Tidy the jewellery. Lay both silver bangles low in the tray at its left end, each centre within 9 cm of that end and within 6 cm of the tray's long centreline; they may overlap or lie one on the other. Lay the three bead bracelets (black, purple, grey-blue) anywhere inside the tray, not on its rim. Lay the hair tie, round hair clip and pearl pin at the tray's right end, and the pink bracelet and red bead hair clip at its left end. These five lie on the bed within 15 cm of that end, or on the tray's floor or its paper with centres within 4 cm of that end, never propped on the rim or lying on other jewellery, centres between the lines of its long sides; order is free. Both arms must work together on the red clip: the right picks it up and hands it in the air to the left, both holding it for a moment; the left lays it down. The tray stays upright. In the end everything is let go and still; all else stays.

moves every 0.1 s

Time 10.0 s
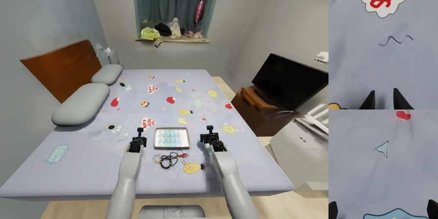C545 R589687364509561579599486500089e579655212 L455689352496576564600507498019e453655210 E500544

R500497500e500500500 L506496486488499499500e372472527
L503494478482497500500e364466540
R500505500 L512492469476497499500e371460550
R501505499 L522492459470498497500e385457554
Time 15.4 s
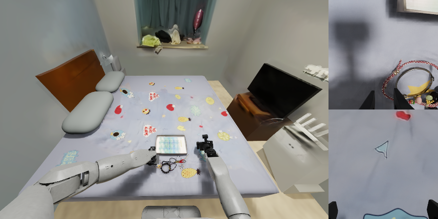C545 R591720362509561579599486500089e578656215 L479733320501600509600498504019e404622261 E500544

L500507497
L500509496
L500509495
L500508496
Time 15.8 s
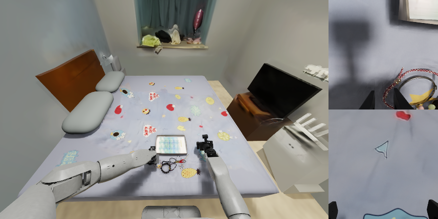C545 R591720362509561579599486500089e578656215 L479735322501600509600498504019e405622262 E500544

L501509494
L501510493
L500510492
L501511492
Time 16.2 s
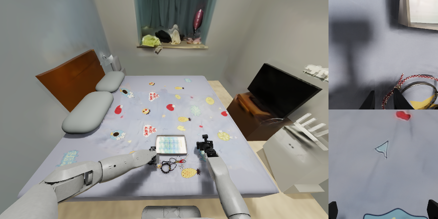C545 R591720362509561579599486500089e578656215 L479737322501600510600498504019e406623262 E500544

L500512492
L500510492
L500510491
L500500500500500500500
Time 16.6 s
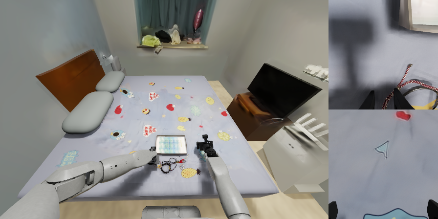C545 R591720362509561579599486500089e578657215 L479738322501600509600498504019e407624262 E500544

hold
L499501498
L499502497
L499504497
L500505497
L499505498500500500480
L499504498500500500480
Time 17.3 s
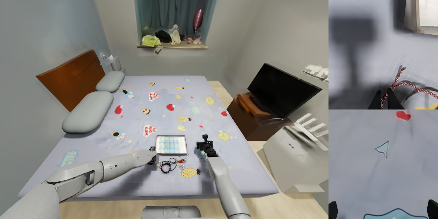C545 R591720362509561579599486500089e578657215 L478738323500600509600500504003e407624262 E500544

L503504498500500499493
L505504496
L505504496
L504504497
L505498496
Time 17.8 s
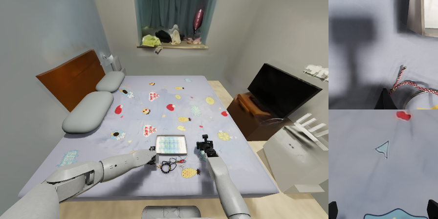C545 R591720362509561579599486500089e578656215 L478738323500600509600500504000e407623262 E500544

L505492496
L504481497502500498500
L501473496504500499500
L496468499508500499500
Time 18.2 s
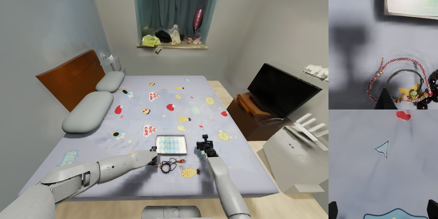C545 R591720362509561579599486500089e578656215 L482731321504599513600496503000e403622261 E500544

L494468502511500499500
L494468501512500499500
L496468499511500499500
L497468498511500499500
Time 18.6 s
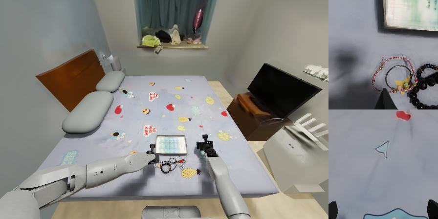C545 R591720362509561579599486500089e578656215 L481718322505595530600493503000e395617257 E500544

L497469499511500499500
L497474498510500499500
L497479497508500499500
L498490496503500500500
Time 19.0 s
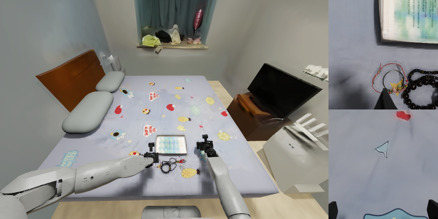C545 R591720362509561579599486500089e578656215 L481708323507590542600491502000e390613254 E500544

L498498496
L498501497
L498502497
L499502497
L500501498
hold
L499504497497496499521
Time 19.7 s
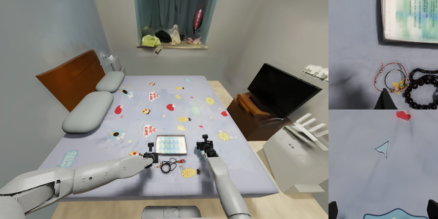C545 R591720362509561579599486500089e578657215 L480708323506591542600492503003e389613254 E500544

L499507496494492497521
L499511494492489496515
L500515490491487496500
L500516489490486497500
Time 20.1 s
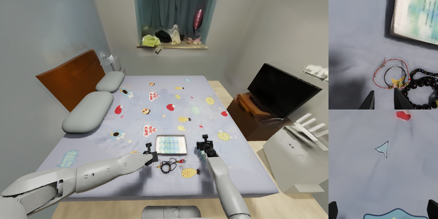C545 R591720362509561579599486500089e578657215 L479711322505594532597488521020e391615254 E500544

L501516489490486497500e508506503
L502515490491486497500e508505504
L501513493492486498500
L500512495492486498500
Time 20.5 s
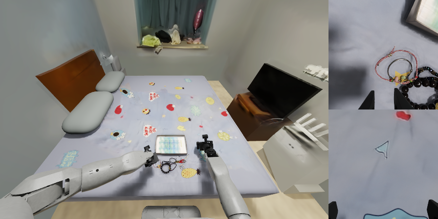C545 R591720362509561579599486500089e578657215 L478717319503598521590488542020e394618254 E500544

L501512495491486498500
L500515489491487499500
L501515489492487500500
L502514491495493500500
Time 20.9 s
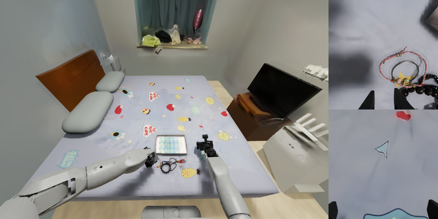C545 R591720362509561579599486500089e578657215 L478721317502599510580493559020e397621254 E500544

L503511496
L501509497
L501509497
L501510496e506510491
